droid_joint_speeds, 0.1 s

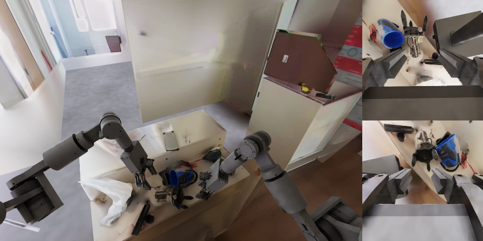R joints 130 -90 -100 -88 27 103 -37, 521 -85 200, 17 34 -93, 96 -25 9, 42. L joints 39 84 -53 -79 -54 94 40, 558 131 216, -6 -33 -94, -98 19 0, 65. Torso joints 117. Base. Camera 103 1 899, 80 0 -60, 0 -100 0

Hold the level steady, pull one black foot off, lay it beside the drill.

[0.00, 0.00, 0.00, 0.00, 0.00, 0.00, 0.00, 0.45, 0.00, 0.00, 0.00, 0.00, 0.00, 0.00, 0.00, 0.12, 0.000, 0.040, -0.026, 0.04]
